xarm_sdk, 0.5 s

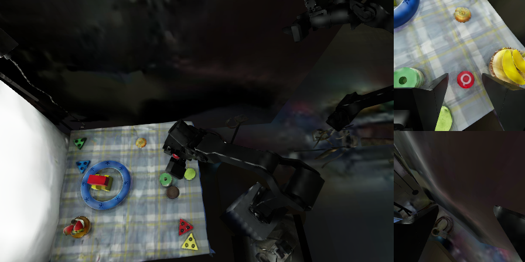R 354 -251 277, 77 0 -64, 0 -100 1, 86. L 351 334 47, 47 21 -86, 40 -92 0, 53. Camera 110 460 817, 30 -29 -91, -69 -72 0
right.set_servo_cartesian([354.3, -251.4, 277.1, 179.0, -50.5, 1.0])
right.set_gripper_position(850)
left.set_servo_cartesian([350.7, 333.5, 46.5, 179.8, -31.2, 23.9])
left.set_gripper_position(522)

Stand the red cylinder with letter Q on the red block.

right.set_servo_cartesian([354.3, -251.3, 277.3, 179.0, -50.5, 1.1])
left.set_servo_cartesian([350.0, 333.4, 19.9, 180.2, -30.7, 23.7])
left.set_gripper_position(159)
